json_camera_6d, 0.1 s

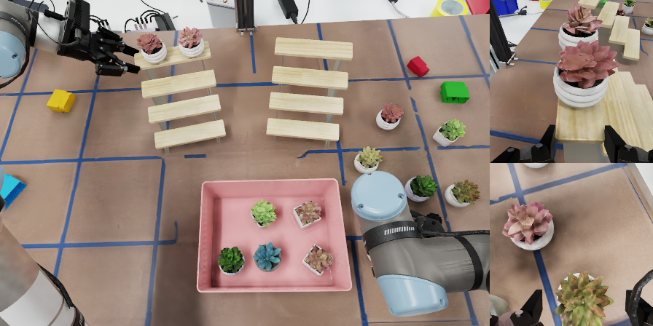R 320 199 712, 40 48 78, -32 87 -37, 84. L -282 -263 817, 78 12 61, 19 89 -41, 51. Camera 802, -4 -41 -91
{"right": {"position": [0.320, 0.199, 0.712], "rotation": [0.860, 0.103, -0.501, -0.322, 0.869, -0.375], "gripper": 0.084}, "left": {"position": [-0.282, -0.263, 0.817], "rotation": [0.595, -0.436, -0.675, 0.188, 0.892, -0.411], "gripper": 0.051}}

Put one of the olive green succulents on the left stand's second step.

{"right": {"position": [0.321, 0.208, 0.735], "rotation": [0.861, 0.104, -0.498, -0.322, 0.869, -0.375], "gripper": 0.084}, "left": {"position": [-0.282, -0.263, 0.816], "rotation": [0.595, -0.436, -0.675, 0.188, 0.892, -0.410], "gripper": 0.011}}
